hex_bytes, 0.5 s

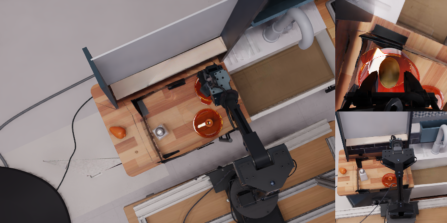R 121 990 137, 0 100 -3, 73 -2 -69, 38. Camera 1029, 0 100 7, 100 0 0

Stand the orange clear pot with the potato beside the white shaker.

7E19F373293982C8D8499
